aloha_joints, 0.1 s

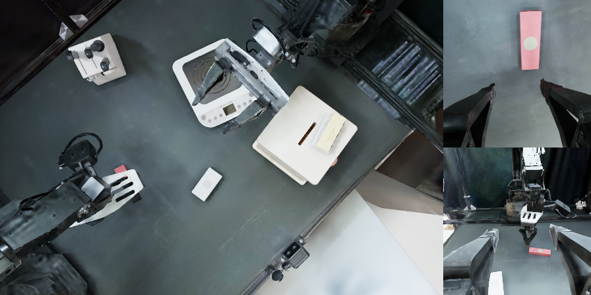R joints 0 -6 63 1 -65 0, -3 -58 222, 0 99 11, 100 0 0, 58. L joints 7 -1 39 0 54 -68, 32 191 51, 0 3 -100, -27 -96 -3, 55. Camera -103 15 717, 10 -9 -99, -70 -71 0
[0.130, -0.015, 0.677, 0.005, 0.935, -1.182, 0.87, -0.001, -0.106, 1.103, 0.014, -1.127, -0.002, 0.93]

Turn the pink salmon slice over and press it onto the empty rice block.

[0.155, 0.084, 0.637, 0.002, 0.860, -1.155, 0.89, -0.004, -0.110, 1.098, 0.014, -1.128, -0.005, 0.93]
